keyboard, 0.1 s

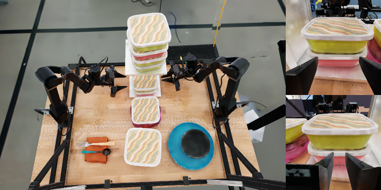R 126 884 478, -96 26 -12, -11 4 99, 17. L -108 877 452, 96 27 11, 12 -1 -99, 65. Camera 968, 0 92 38, 100 0 0

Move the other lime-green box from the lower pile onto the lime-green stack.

R> a2 s1 x1 L> d3
